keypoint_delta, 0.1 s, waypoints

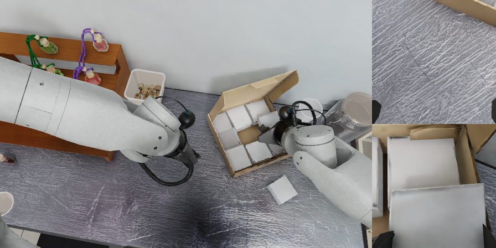R 265 757 340, -7 79 60, 97 -9 23, 59. L -11 676 239, 21 95 21, 71 0 -70, 82. Camera 815, 0 91 41, 100 0 0

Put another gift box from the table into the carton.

R501502489504499500495500499 L500500499503501499496500505
